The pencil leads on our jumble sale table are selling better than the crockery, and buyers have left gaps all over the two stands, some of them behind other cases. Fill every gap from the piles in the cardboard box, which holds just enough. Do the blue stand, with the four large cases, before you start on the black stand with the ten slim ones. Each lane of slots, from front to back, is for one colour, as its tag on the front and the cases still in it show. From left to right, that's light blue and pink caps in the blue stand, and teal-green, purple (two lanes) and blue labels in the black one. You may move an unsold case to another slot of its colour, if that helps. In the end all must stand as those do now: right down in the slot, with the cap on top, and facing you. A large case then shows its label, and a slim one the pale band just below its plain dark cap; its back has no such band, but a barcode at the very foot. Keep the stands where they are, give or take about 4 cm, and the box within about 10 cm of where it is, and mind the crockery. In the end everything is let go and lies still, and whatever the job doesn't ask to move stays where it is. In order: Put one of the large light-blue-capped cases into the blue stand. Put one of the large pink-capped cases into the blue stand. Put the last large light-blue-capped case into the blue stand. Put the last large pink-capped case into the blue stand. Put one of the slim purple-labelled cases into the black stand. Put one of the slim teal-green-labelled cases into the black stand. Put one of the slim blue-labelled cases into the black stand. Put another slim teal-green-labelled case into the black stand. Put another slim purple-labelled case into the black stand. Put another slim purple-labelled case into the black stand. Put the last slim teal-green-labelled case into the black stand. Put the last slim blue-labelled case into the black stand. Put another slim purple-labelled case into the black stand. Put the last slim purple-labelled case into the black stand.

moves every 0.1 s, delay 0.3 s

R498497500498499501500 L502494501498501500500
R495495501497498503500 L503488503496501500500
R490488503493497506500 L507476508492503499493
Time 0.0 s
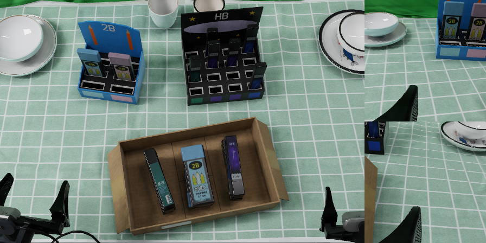C566 R579682298505539592599484502100 L436683300510524597600496491100

R485483505490495508500 L511466514489504499493
R486483505490496507500 L512467514490504498500
R483484506489495508492 L513470519490504498493
R481485507488495507492 L515473523488504497493
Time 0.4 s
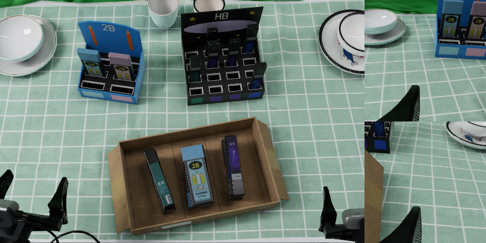C566 R577680298501543590599487505100 L437679301511530595599496490095

R478484509486495508500 L518472527487505497500
R485489506490497506500 L513479519491503497500
R483490507490497505500 L515484522491504498494
R479490509488497505500 L517486527489504499494
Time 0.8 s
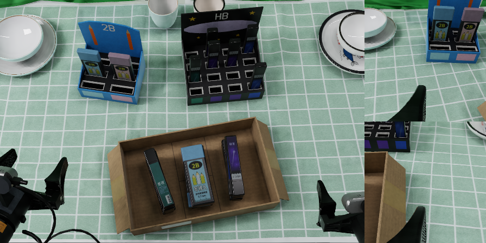C566 R572675300492554584599496512093 L440669307515542590599494487087

R474487512486496506500 L520484534488505499500
R482490509490498503500 L515487525492503499500
R480492510490497502493 L515492526492503499500
R474494510488497502493 L518496529490503499500
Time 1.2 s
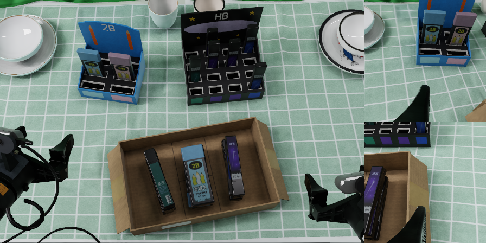C566 R565671303483563575598505517093 L445663315518552583598491484082

R469492513485496503500 L521496536489504499500
R478494509489498502500 L517496526492503499500
R474497509489497501500 L516499524493503499500
R467500508487496501500 L518502524493503499500
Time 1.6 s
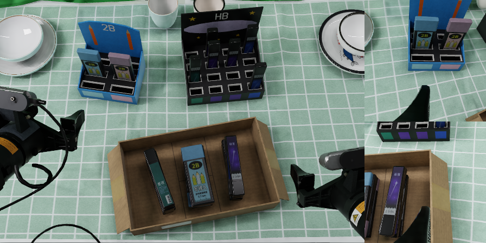C566 R557668306478572566597511520086 L449661325521561577598489482082

R460499510485496501500 L520502529492503499500
R457501509484497501500 L517503523493502499500
R456504506484497500500 L513502516495501498500
R456507505485497499500 L510502511496501498500
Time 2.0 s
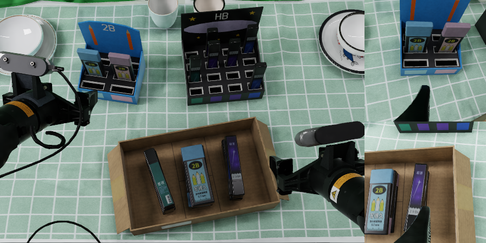C566 R547667309475580555596515523086 L454662334523568569597488480082

R469506503489498499500 L508500508
R469507501489498498500 L507499504
R465509499489498497500 L505498501
R460512497488498497500 L504498500
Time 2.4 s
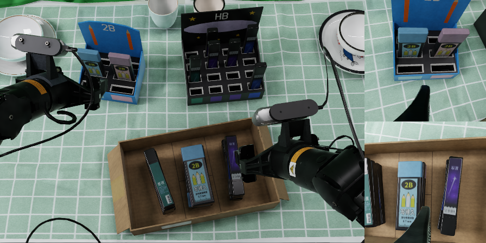C566 R533669311473588539595519524086 L457663339524572565597487479082

R470510498490499498500 L504498500
R474510497491499498500 L504497501
R476509496492499497500 L504498501
R477509495493499497500 L503499500
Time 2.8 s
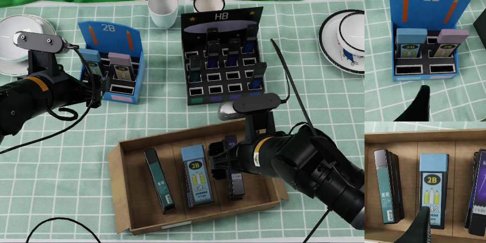C566 R522672311475593528595519524086 L457663340524573564597486479082

R481509495494499497500
R485507496495499498500
R488506497496499498500
R492504499497500499500
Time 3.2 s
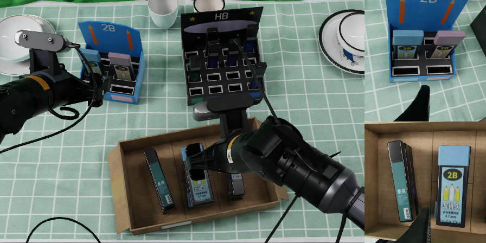C566 R514675310477595520595518524086 L458663340525572564597485479082

R494503499
R493503498498500499500
R492504498497500498500
R492505498497500498500
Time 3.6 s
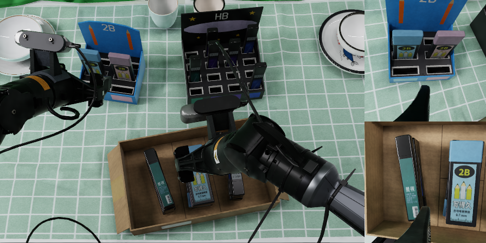C566 R510677309478596517595518525086 L458663340525572564597485479082

R493505498497500498500
R495503498
R497502499
R499501499
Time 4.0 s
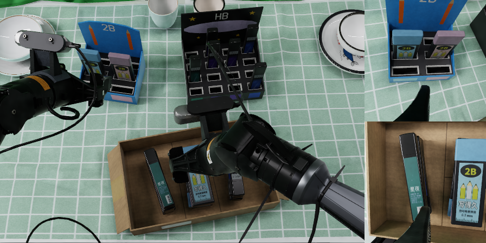C566 R508678309479597515595517524086 L458663340525572564597485479082

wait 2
R500505500498500498492
R500508499497500497492
R500519498494501494485
R500527497492502491489
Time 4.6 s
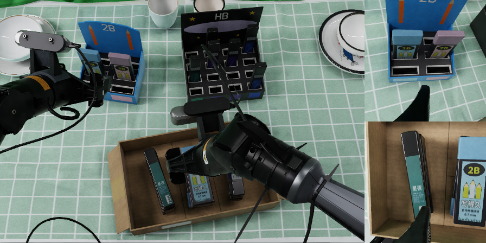C566 R507678308480597514596516524084 L458663340525572564597485479082

R501537496490502488490
R502542494489503487495
R502531495492502490500
R502528496494502493500
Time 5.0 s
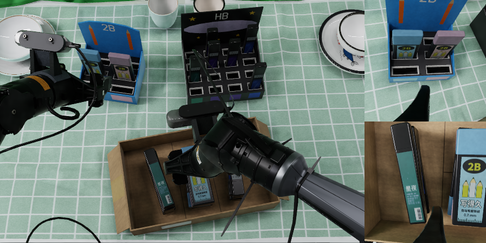C566 R507685308487599507597511522067 L458663340525572564597485479082

R502528497496501495500
R501526499498501497500
R501524499
R500518500
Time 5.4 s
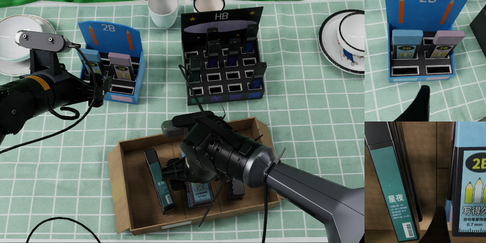C566 R507696306498600499598502520064 L458663340525572564597485479082

R500514500
R500509500
R500505500
R501503500
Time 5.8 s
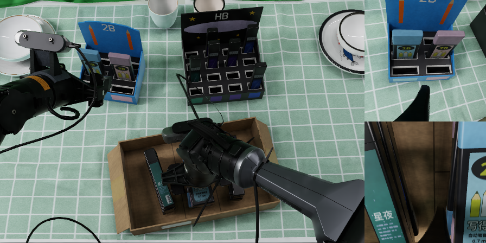C566 R508702306500600497598500519064 L458663340525572564597485479082

R501503500
R501503500
R501503500
R501502500
hold
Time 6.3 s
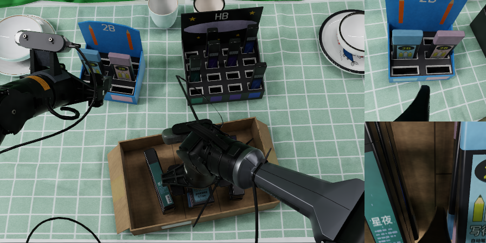C566 R508703306500600497598501519064 L458663340525572564597485479082

R500501500500500500460
R500500500500500500460
R500500500500500500460
R500500500500500500460
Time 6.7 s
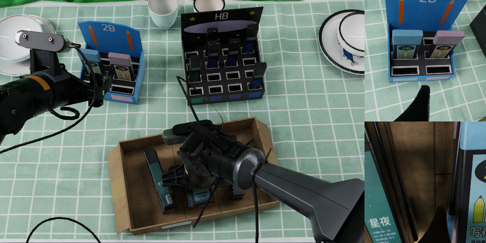C566 R508704306500600497598501519056 L458663340525572564597485479082

R500500500500500500460
R500500500500500500460
R500494500
R500487500
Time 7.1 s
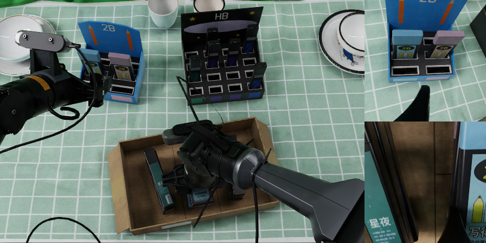C566 R508704306500600497598501519045 L458663340525572564597485479082

R500473501502499502490
R499459501504499505490
R500456501505498506490
R504454506511497505490
R509454510516495503490
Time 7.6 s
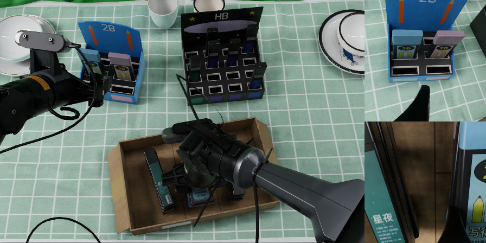C566 R508701306499600498598501519045 L458663340525572564597485479082

R510461510515496502490
R514465513517496499490 L503498501499499499500
R517467515520496496490 L506496502498498497500
R519466518523496494490 L516491505494495492500
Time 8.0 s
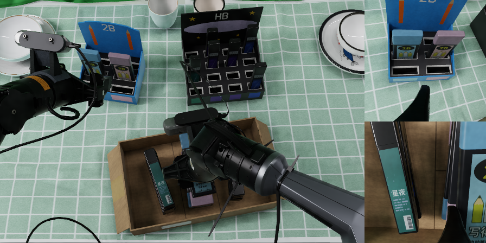C566 R508688308493599509597504523045 L458663340525572564597485479082

R519464521525496494490 L523486506492493489500
R517466525525497494490 L530483506488491486500
R515468529525497494490 L533483505486490485500
R511471533525498493490 L535484503485488484500
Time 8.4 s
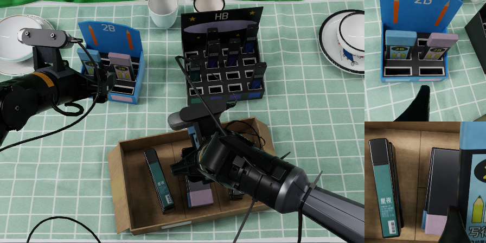C566 R512679312496596529596495528045 L462661341527573563596479483082

R507473536525498493490 L536484501484488485500
R502475537526497493490 L536485499484487485500
R498478538525496492490 L535485498484487486500
R493483539525495491490 L533487497484487488500
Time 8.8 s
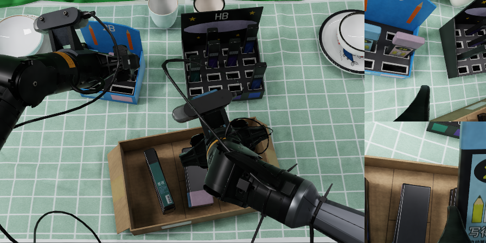C566 R517671321503585553594480528045 L474654343534576556592460498082

R489486539524494491490 L530489496485488489500
R484490536522492491490 L521493496488491493500
R482493532520491492490 L513495497492494496500
R485494525516493494490 L506497499495497499500
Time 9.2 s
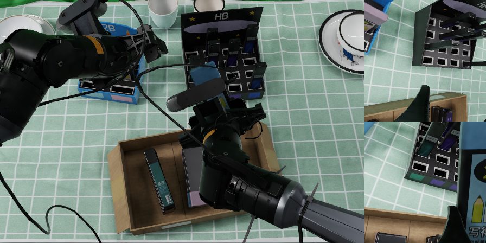C566 R516666333507568573590464525045 L487649343539578548583447519082

R487496519512494495490 L502499499498498500500
R489497516510495496490
R491497514508496496490
R493497512507496497490 L498500501
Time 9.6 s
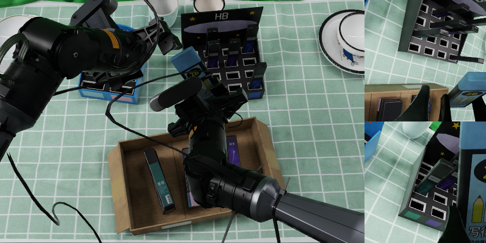C566 R509666342503552585584452526045 L492647343541580544577444530082

R496497511506497497490 L498500501
R498496509505498498490
R498497509505499498490
R498497508505498499490
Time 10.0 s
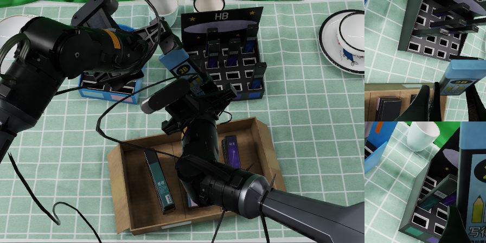C566 R505667345500546589580447528045 L493647343541580544577444530082

R497498508505498499490
R499496507503499499490
R501495506
R503494505
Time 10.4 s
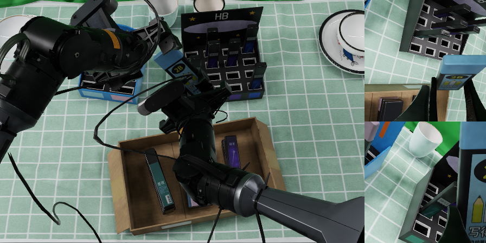C566 R503668346498543590578444529045 L492647343540580544578445530082

R504493505
R503493504
R503493504
R502494503
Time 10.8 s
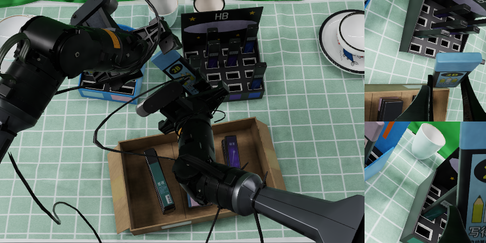C566 R502669347497542591577443529045 L492647343540580544578445530082

R501495502
R501497501
R501498500
R501499500
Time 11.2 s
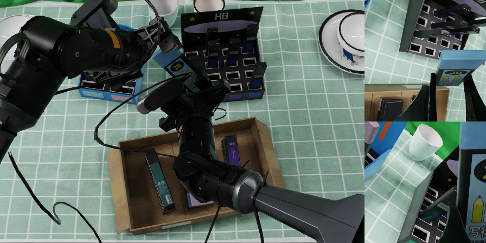C566 R503668348497542591577443528045 L492647343540580544578445530082

hold
hold
hold
hold
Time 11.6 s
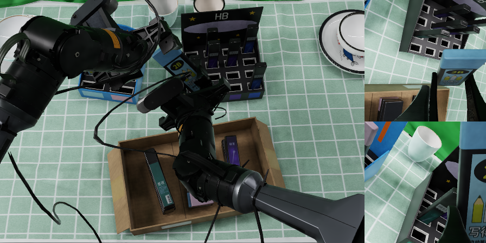C566 R503667348497541591577443528045 L492647343540580544578445530082

L501503503499500500493
L502507507499500500493
L503515515499499501483
L504521522499499501486
L504520523501499500493
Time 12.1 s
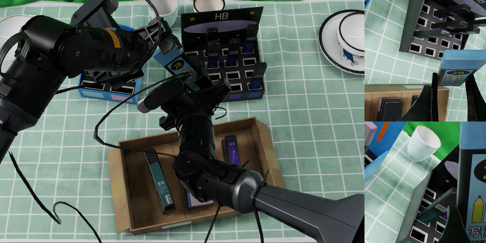C566 R503667348497541591577443528045 L493647343540581544578445530077

L504516521
L503509515
L503508510
L502505506
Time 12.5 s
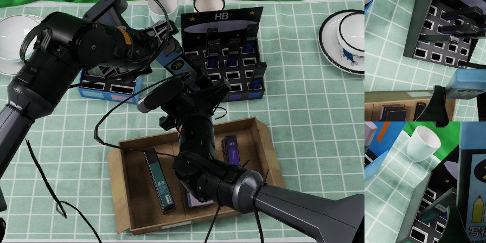C566 R503667348497541591577443528045 L494654348538582542579447532062

L501503504
L501502503
L500501502
L500501502
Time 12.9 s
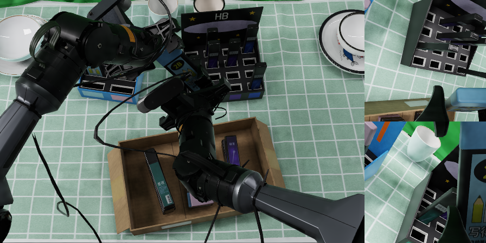C566 R503667348497541591577443528045 L495656351538582543579447531062

hold
L500501501500499500460
L500500501500499500460
L500500500499499500460
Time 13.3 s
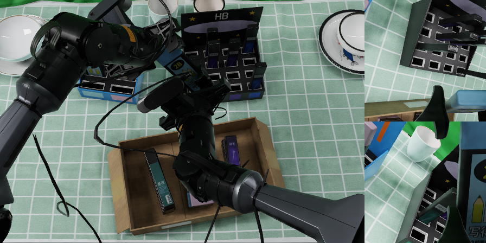C566 R503667348497541591577443528045 L495656351539581543578446531062

L499500500499499500460
L499500500500500500460
L500500500500500500460
hold
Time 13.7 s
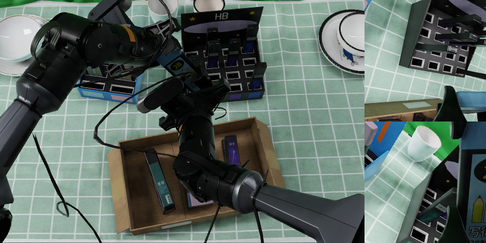C566 R503667348497541591577443528045 L495656351539581544578446531045

hold
R501500500500500500517
R501499500501500500517
R501500500500500500515
hold
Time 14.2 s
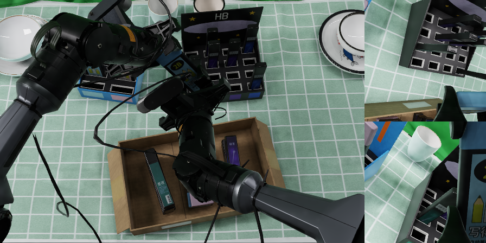C566 R503667348497541591577443528046 L495656351539581544578446531045

hold
hold
hold
R500499493
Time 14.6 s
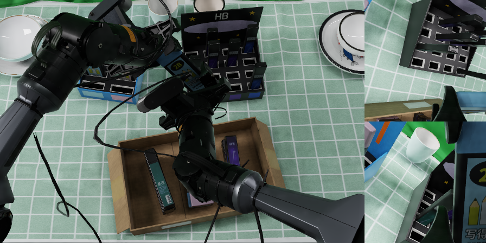C566 R503667348497540592577443527061 L495657352539581543578446531045

R500497487
R511495478497503500500 L496497503502501502490
R521494472494506501500 L493495506503501503490
R519496479495506501500 L494495506503501503490
R526502486492508501506 L488491511506503505490
R533508490489509502506 L483489515509505508490
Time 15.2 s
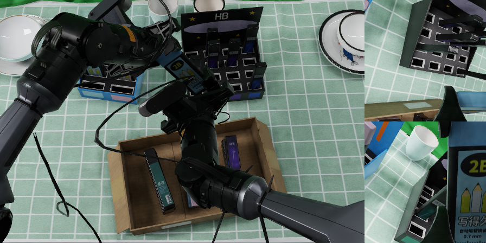C566 R505665344499542591578444527061 L495657352539581544578446531045

R534509491488509502500 L481488516510506509490
R538511489486510503505 L476486519512507511490
R540512487485511504505 L472485522513508513490
R533511487487509503500 L476488519511507512490
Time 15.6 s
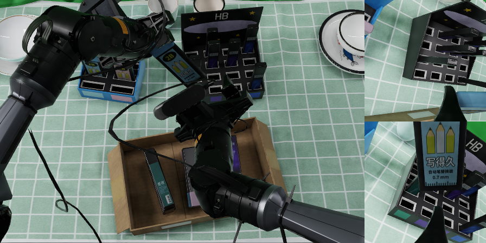C566 R514665339505549587582448525067 L491654355536580548581448526045

R532512484485509504505 L473488520512507514490
R532514480484509506500 L469489521512507516490
R526512482486507505500 L474491517510506514490
R523512478485506507500 L470493518510506515490
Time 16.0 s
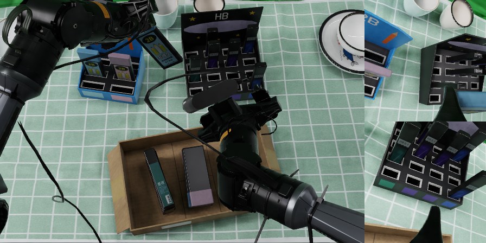C566 R526667336512562578586455523072 L482650362531577556588455514045

R522512475484506508500 L467495520510506517490
R517510478487505507500 L474496517508506515490
R515510475486504508506 L471499518508506516490
R513510472485504511506 L468502519508507518490
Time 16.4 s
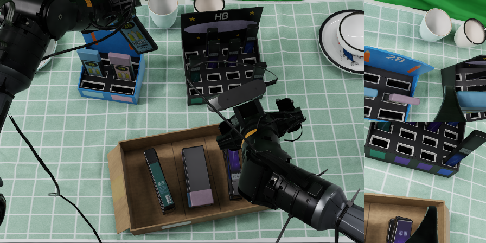C566 R535670330513574566591465521076 L473648367523575562595468504045

R510508476488503509500 L473503516506506515490
R506507474488502511500 L472510517506506515490
R503507472487502513500 L471517516505506516490
R502505476489501511500 L476517514505505514490
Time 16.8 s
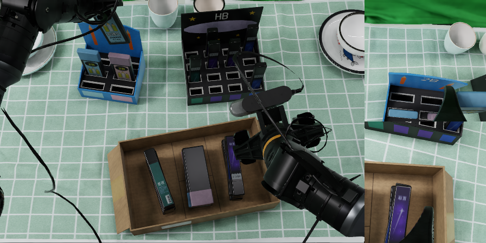C566 R540672322508584553595478520081 L462649372514574566599484496045

R498504477490500511500 L485527510503503510490
R496502478492499511500 L494533507502502505490
R496501480492500511500 L499535504502502502490
R496501485494500509500 L501530503
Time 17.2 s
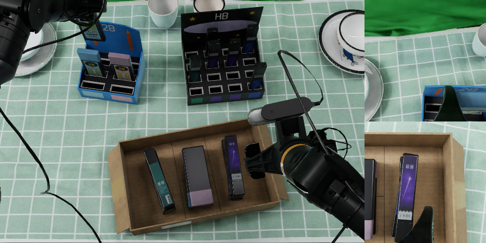C566 R543673314499591542598492519081 L453655376507573568600499491045

R496501490496499506500 L501523503
R497501493498499504500 L502517503
R497500495498499503500 L501513502
R498500497 L501511502
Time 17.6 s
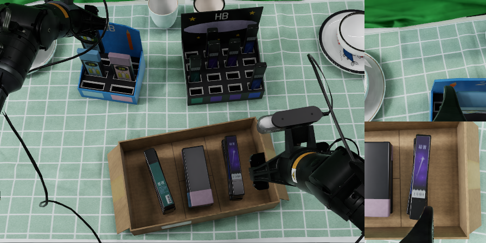C566 R542673308490593535598504519081 L452667376506574568599501490045

R498501498 L501507502
R498501499 L501506502
R498501500 L501506502
R498501500 L501508502
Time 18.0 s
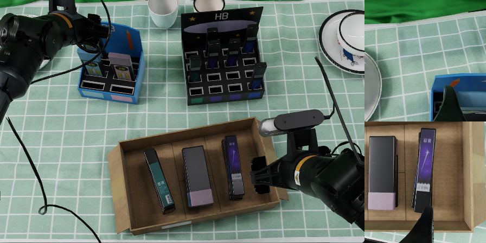C566 R542673306487593533598507520081 L452672376506573568599501489045

R498501500 L501509502
L501508502
L501506502
L501503502
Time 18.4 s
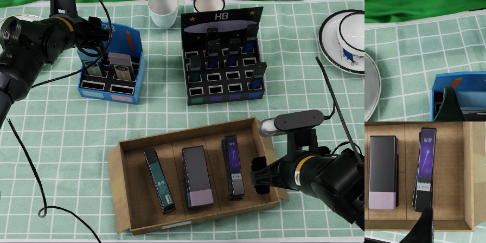C566 R542673306487594533598507520081 L452674376506572569599502489045

L501501501
hold
hold
hold
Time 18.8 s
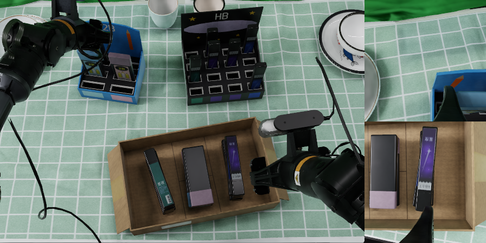C566 R542673306486594532598507520081 L452676376506572569599502489045

hold
hold
hold
hold
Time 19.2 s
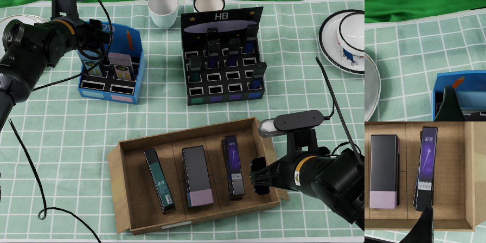C566 R542673306486594532598508520081 L452676377506572569599502489045

L500502500
L500504500
L500506501
L500508501
L500507501
L500507500
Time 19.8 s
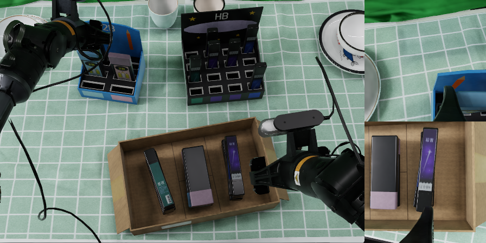C566 R541673306486593533598508520081 L452676377506572569599502489045

L500507500
L500507500
L500507501
L500508501
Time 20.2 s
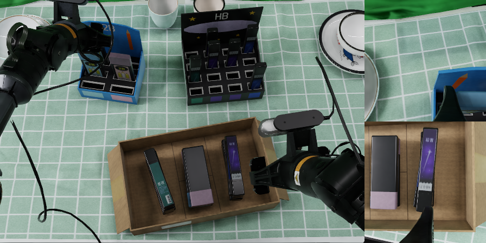C566 R541673306486593533598508520081 L452679377506572569599502489045

L500507500
L500508500
L500508500
L500507500
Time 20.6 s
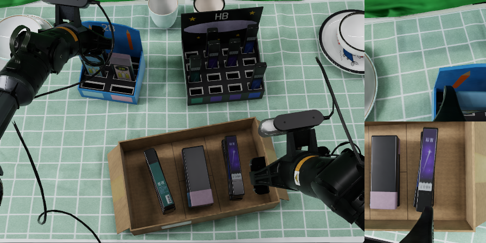C566 R541673306486593533598508520081 L452681377506572569599502489045

L500508500
L500508500
L500507500
L500508500
